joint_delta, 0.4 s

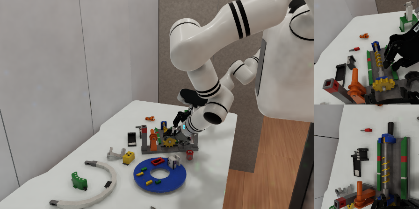R joints 9 104 33 104 -13 -47 320, 340 -74 67, 63 33 -70, -63 -31 -71, 21. L joints -67 -99 20 -91 -149 -49 247, 331 -9 62, 50 -55 -67, -86 -43 -28, 56. Camera 117 763 515, 32 -88 -37, -94 -34 0

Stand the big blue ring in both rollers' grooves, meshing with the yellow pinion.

R500500500500500500500499 L481545483435459508486478
